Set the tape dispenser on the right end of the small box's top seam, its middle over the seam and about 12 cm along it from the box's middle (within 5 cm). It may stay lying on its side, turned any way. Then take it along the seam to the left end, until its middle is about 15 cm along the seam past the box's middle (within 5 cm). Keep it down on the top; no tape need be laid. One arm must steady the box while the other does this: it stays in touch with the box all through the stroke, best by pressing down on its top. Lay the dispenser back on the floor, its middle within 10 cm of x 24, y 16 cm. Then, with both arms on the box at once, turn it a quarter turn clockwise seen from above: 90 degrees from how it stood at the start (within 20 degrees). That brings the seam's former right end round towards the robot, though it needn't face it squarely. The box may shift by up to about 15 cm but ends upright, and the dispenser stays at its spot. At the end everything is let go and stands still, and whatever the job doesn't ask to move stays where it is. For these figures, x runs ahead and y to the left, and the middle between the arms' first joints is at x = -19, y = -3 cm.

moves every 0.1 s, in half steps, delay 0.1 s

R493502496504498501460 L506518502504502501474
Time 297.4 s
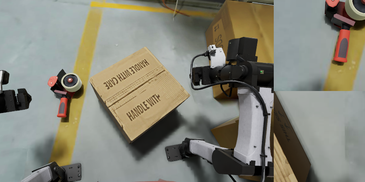C567 R579633327494588546599499516094 L406634295493591542598499518094

R488506492506498502460 L514536504509502501474
R480508487512496503460 L522556507518504502486
R472500481518494505460 L529554514528506504500
R467494481524494506460 L531550522534506506500
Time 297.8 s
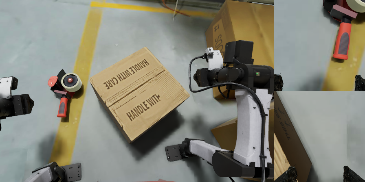C567 R578636325493589546599499517036 L409645293495591540599499516068

R465494484526494508474 L530548531539506506500
R463496488526494508492 L528548537540506505500
R463496490526494508500 L527548539542506506500
R465496491526494508500 L526546541542506506500
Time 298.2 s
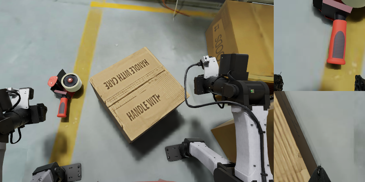C567 R573638321489584553598499521000 L414659293496587549599499512068

R468494491526496508500 L528544542542506506500
R469494492526496508500 L525542542542504506500
R479490499520500506500 L513514539537502505500
R486490500519500503500 L508506539536500504500
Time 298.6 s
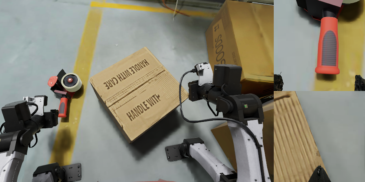C567 R567640318484579559597501526000 L420673294498581558600498506068

R487490501519502503500 L508500539536500504500
R487496498518500502500 L513512532533500505500
R489490498518502502500 L511510527528500504500
R494488501518502502500 L506498528528498504500
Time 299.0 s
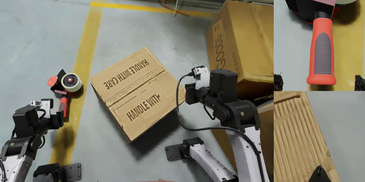C567 R564641317481575563596501528000 L423680296499576565600498504068

R496488502515504503500 L503488528527498503500
R498490503513504502500 L502486525524498504500
R496488502513502502500 L502486523522498503500
R496490502512502500500 L503488521519498503500
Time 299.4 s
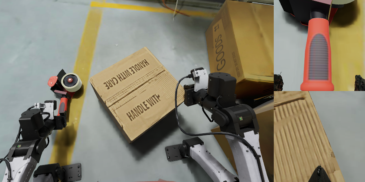C567 R562641316480573565596501528000 L424683297499572569600499503068

R497490501512502500500 L502490518519498503500
R499490502512502500500 L502490518518498502500
R501490503511504502500 L501486517516498501500
R502488504511504502500 L499480516515498503500
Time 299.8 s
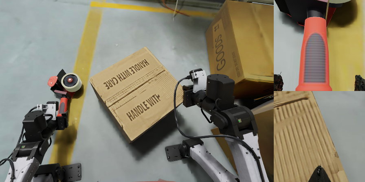C567 R561641316479572566596501529000 L425685298499570571600499502068

R502488504509504501500 L499478516515498503500
R502488504509504501500 L498480513513498502500
R502488504509502501500 L498482511512498500500
R502488504509502501500 L498480511512498500500
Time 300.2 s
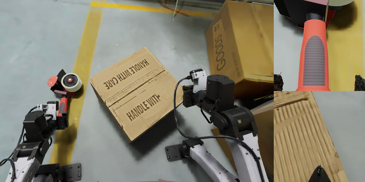C567 R561641316479571567596501528000 L425685298499569572600500502068

R502488504509502501500 L498480511511498502500
R502490504507502500500 L498480511511498502500
R502490504507502500500 L498480511512498500500
R502490504507502500500 L498480511512498500500
R502490504507502500500 L498480511511498502500
R502490504507502500500 L498480511511498502500
R503490502507502500500 L498480511512498500500
R502492501507502500500 L498480511512498500500
R502496501 L498480511512498500500
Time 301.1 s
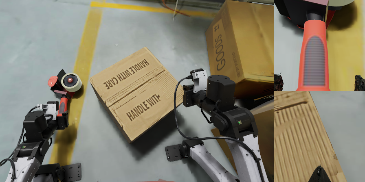C567 R562640316480570569596501528000 L425685298499569572600500502068

L498480511512498500500
L498480511511498502500
L498484511509498501500
L498490506506498502500
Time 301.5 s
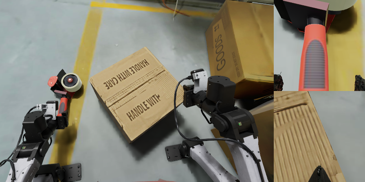C567 R562640316480569570596500528000 L425684299499567574600500502068

L499494504
L499496504
L499496504
L499494504
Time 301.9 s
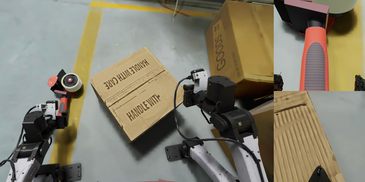C567 R562640316480569570596500527000 L425683300498566575600500503068

L499496502
L499496502
L497500522
L495504540
L494512568
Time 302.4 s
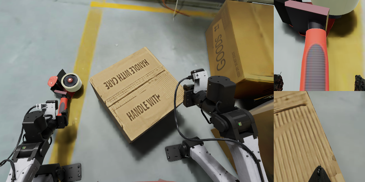C567 R562640316480568570596500527000 L425683300498566575600500503068

L490510584
L490490596511498502500
L490468589518498502500
L491472573519498503500
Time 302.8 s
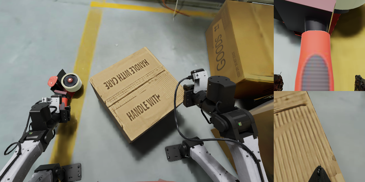C567 R562640316480568570596500527000 L424692308499571570600499503068

L494490553516498501500
L494504542511498502500
L496508536509498501500
L496506528509498501500
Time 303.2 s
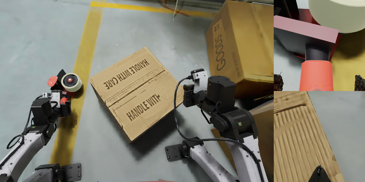C567 R562640316480568570596500527000 L423692315498568573600499503068

L496506524506498502500
L496510517
L497516512
L497520508
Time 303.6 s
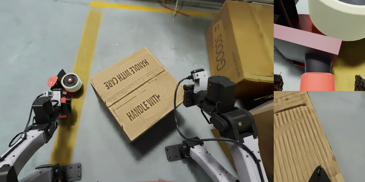C567 R562640316480568570596500527000 L423693317498566575600500503068

L499518504
L498514503
L499506504
L499506504
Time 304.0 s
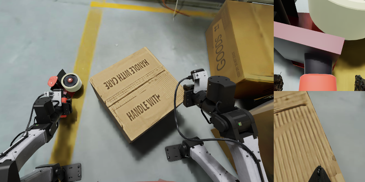C567 R562640316480568570596500527000 L423695318498566575600500503068

L499508502
L499508502
L499508502
L500510500
L500510500
L500510500
L500510500
L500510500
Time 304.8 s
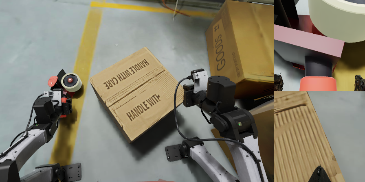C567 R562640316480568570596500527000 L423695318498565576600500503068

L500508500
L500504500
hold
hold
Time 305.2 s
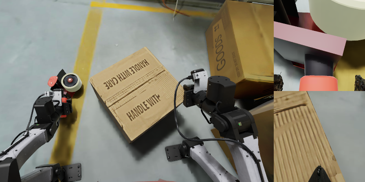C567 R562640316480568570596500527000 L423696318497566575600500504068

hold
L500502500500500500460
L500502500500500500460
L500502500500500500460
L500502500500500500471
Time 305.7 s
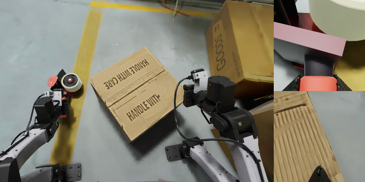C567 R562640316480568570596500527000 L423695318497566575600500504029

L500502500500500500472
L500502500500500500472
hold
L498466513509502501490
L500432526518502502490
L502370537529506502490
L505308547538510503490
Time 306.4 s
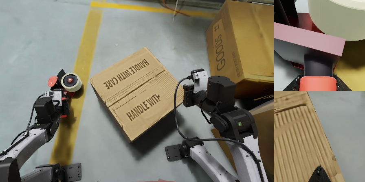C567 R562640316480568570596500527000 L423695318497566575600500504029

L509242556550514504490
L510186569565518507490
L517184559562522507490
L523210534551526507490
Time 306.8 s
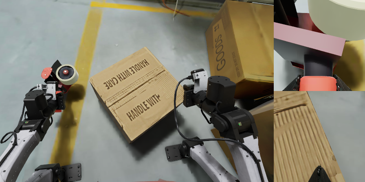C567 R562640316480568570596500527000 L423673322498560580600501501029

L538248511536526504490
L550274497527528503490
L572284492526528500490
L594286495529532500490
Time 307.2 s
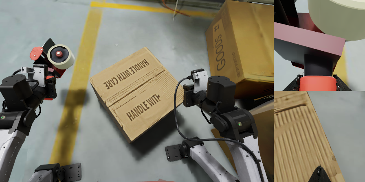C567 R562640316480568570596500527000 L426645325504554584600502494029

L620304502531534496490
L630328506529530492490
L638360509525524490490
R500504500 L637378510525520488490
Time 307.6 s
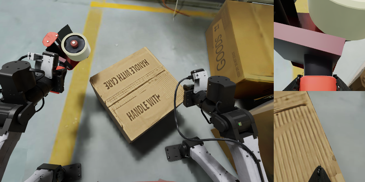C567 R562640316480568570596500527000 L447627325520553582597502475029

R500508500 L634388514526514486490
R500512500 L629388518530510484490
R499512502 L629384522532508480490
R498510503 L631380526534508477490
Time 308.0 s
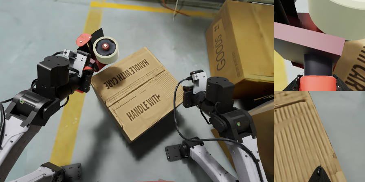C567 R562642316480569569596500527000 L472628324531558575592500461029

R497510505 L632374529535508475490
R497510505 L633370530536508474490
R498510506 L635364531536510471490
R499510504 L638362530536510471490
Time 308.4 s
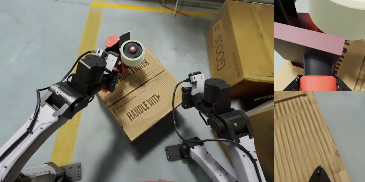C567 R561645316480570569596500528000 L495629326538559571588500453029

R499510504 L638362530534510470490
R499508504 L638364526533510471490
R500508507 L633382523530510472490
R500508507 L627398521526510474490
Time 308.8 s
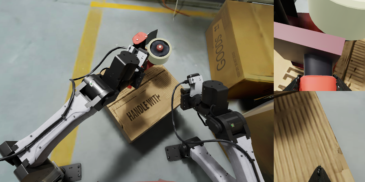C567 R561648315480570569596500528000 L520627329547556569583499444029

R500510507 L599420520523506476490
R499510504 L576432519520502477490
R499510504 L542428516520498477490
R499510504 L522412517521496475490
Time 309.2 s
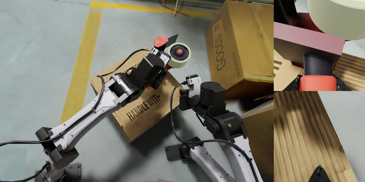C567 R561650315480570569596500528000 L537634330550558564579499439029

R501518503498502499500 L510400518523494472490
R503526499496502499500 L507392519527494470490
R505532496492502497500 L505408515524496475490
R505540492488502497500 L504428512519496479490
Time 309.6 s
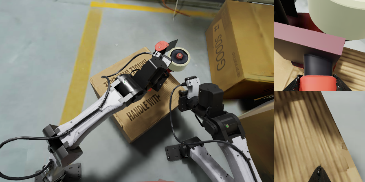C567 R561652315480569569596500528000 L539639330549561562579499439029

R507548486484502495500 L503438509515498484490
R508552481480502494500 L503440509514498485490
R509558475477502492500 L501454506509498489490
R511564472471502490500 L498474503503498495490
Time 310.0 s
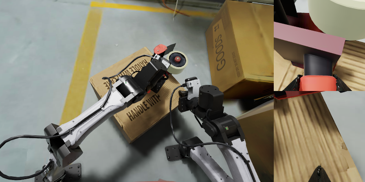C567 R561653315479568571596500528000 L538643330547564561579500439029

R512572467466502490500 L496492499500500500490
R513578461464502489500 L492512495494500506490
R513578461464502489500 L492510495495500504490
R513576461464502489500 L492508495495500504490
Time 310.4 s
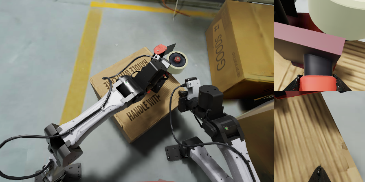C567 R561653315480568571596500528000 L538644330547564561579500439029

R514574464464502489500 L492508495495500504490
R514574464466502490500 L492508495495500504490
R514574464466500490500 L492508495495500504490
R514574464466502490500 L492508495497500505490
R512574463464500489500 L492508495497500505490
R512574463464500489500 L492508495495500504490
R514574464464500489500 L492508495
R512574463466500490500 L492508495
R512574463464502489500 L492508495
R512574463464502489500 L492508495
R514574464464502489500 L492508495
R514574464464500489500 L492506495
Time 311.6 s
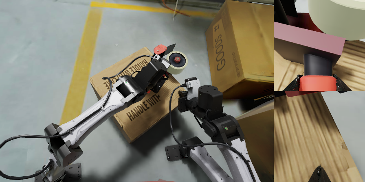C567 R561653315480567571596500528000 L538644330547564561579500439029

R514574464463500490500 L492508495
R512574463463500490500 L493506496
R511574462463500490500 L493506496
R511574462463500490500 L493506496
R512574463463500490500 L493506496
R512574463464500489500 L493506496
R512574463464500489500 L494506494
R512574463463500490500 L496504495
R512574463463500490500 L496504495
R512574463464500489500 L495504497
R511574462463500490500 L496504495
R512574463463500490500 L481528485491500511490
R512574463463500490500 L464552474484500521490
R512574463463500490500 L440562461481500526490
R511574462463500490500 L419574445476500530490
R511574462463500490500 L399572427475502531490
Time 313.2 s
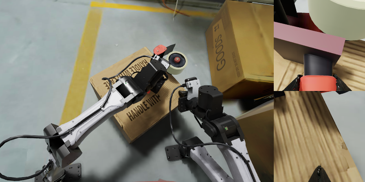C567 R561653315480567571596500528000 L537644329547563561579500439029

R511574462463500490500 L384574417474504533490
R512574463463500490500 L378576413474506533490
R512574463464500489500 L377576415475508531490
R512574463463500490500 L377576417475508531490
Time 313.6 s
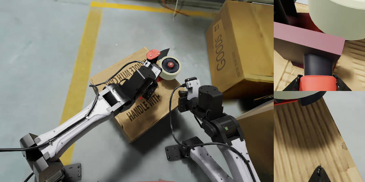C567 R561653315480567571596500528000 L528643321549563560578500437029

R512574463463500490500 L379574419475506531490
R512574463463500490500 L379574419476506530490
R511574462463500490500 L377572417474504529490
R511574462463500490500 L375572416474504529490
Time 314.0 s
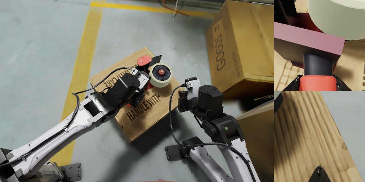C567 R561653315480567571596500528000 L517643313551564558575500434029

R512574463463500490500 L375572416474504529490
R512574463463500490500 L375570416475504527490
R512574463463500490500 L375570414475504527490
R511574462463500490500 L377568415475504527490
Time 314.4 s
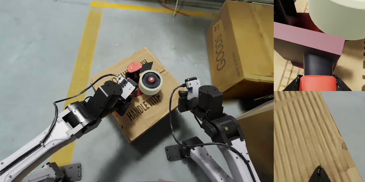C567 R561653315480567571596500528000 L506643305553564556573500431029

R511574462463500490500 L379568414474504526490
R511576462463500490500 L379566414474504526490
R512574463463500490500 L380566412475504524490
R512576463463500490500 L388564415475502524490
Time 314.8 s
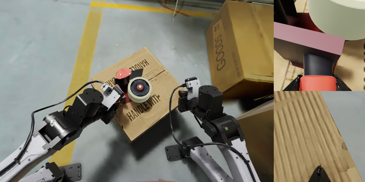C567 R561653315480567571596500528000 L494643297554565553570500429029

R512576463463500490500 L396564418476502522490
R511574462463500490500 L414564430476502522490
R511576462463500490500 L429562440477502521490
R511574462463500490500 L443562451477500521490
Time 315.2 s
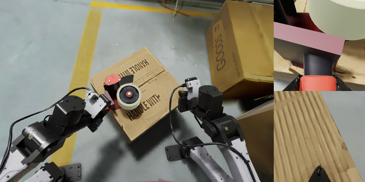C567 R561653315480567571596500528000 L484643290555565552569500427029

R512576463463500490500 L454562458477500521490
R512576463463500490500 L457562460477498521490
R512576463463500490500 L457562460477498521490
R511574462463500490500 L457560460477498521490
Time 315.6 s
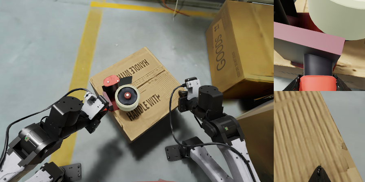C567 R561653315480567571596500528000 L483644290555566552568500427029

R511576462463500490500 L459560461477498521490
R512576463463500490500 L459560461478498519490
R512574463463500490500 L459560461478498519490
R511566464466500490500 L475494486498496503490
R509558465468500491500 L494428513519494486490
R510538471471500493500 L475360527535486472490
R509518475474500492500 L458298539548480462490
R507498478478500493500 L427294567553462463490
R505478482483500496500 L413294589558450462490
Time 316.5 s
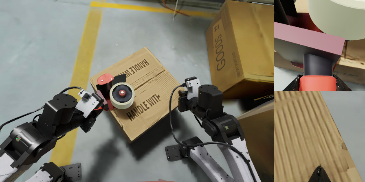C567 R561652315480569570596500528000 L477639291550568554574499433029

R506462487491500496500 L407324602557444468490
R505446496498500499500 L404356607550438475490
R508444505498496496500 L407374614547436478490
R514450512494492491500 L409380622546436480490
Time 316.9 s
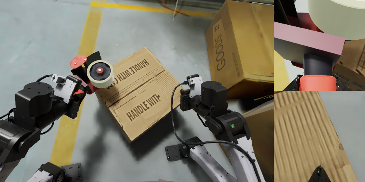C567 R561647314481570568596499528000 L461631303534563570590499457029

R516466513488488485500 L404386626548434481490
R512480510484482485500 L400380631554432483490
R509492504482480484500 L405398631559432486490
R512496500481480485500 L410414635563434488490
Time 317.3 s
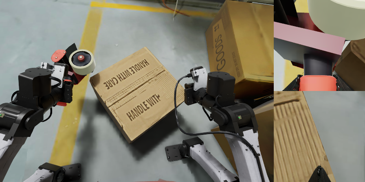C567 R564641318485573566595494529000 L446638316509569572599500488029

R510498499481478485500 L434450619564448489490
R510498499481478485500 L455488602561458490490
R510498499481478485500 L480520578558474492490
R510502499480480487500 L496526572556482491490
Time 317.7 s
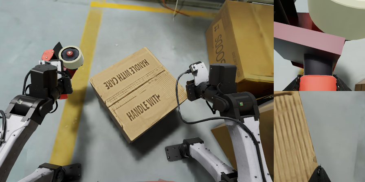C567 R567641321487580559592488536000 L437652326491569572599501511029

R511506498480480487500 L507516574560488492490
R511506498480482487500 L512504580565490492490
R511506498480482487500 L516482585568492492490
R513506499480482487500 L518468586568492492490
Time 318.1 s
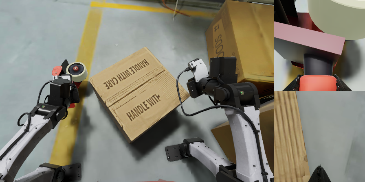C567 R569642323490585552589484544000 L437678324488573567599503514029

R516506498478484486500 L514438585566492493490
R517506497478484486500 L510418583566492493490
R518506498478484483500 L507410581564492494490
R521508497478484483500 L505414577562492493490
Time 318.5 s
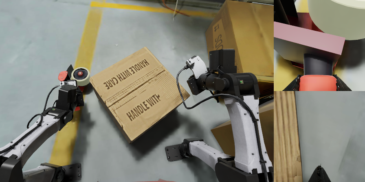C567 R570643324492588546584481551000 L439689325489572568599502514029

R524508496478486483500 L503426572558492495490
R527510496478486483500 L502434566554492494490
R523508494479490484500 L502436566553492496490
R522506493483492486500 L504434567553494496490
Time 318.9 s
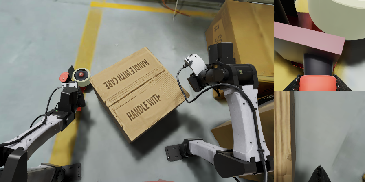C567 R573644326495592540579479558000 L439694326489571570599501515029

R517504489485494490500 L503444557544494498490
R513504487487496494500 L502456542534496499490
R512502486489498495500 L501466532526498500490
R510502488488500497500 L500478522519498500490
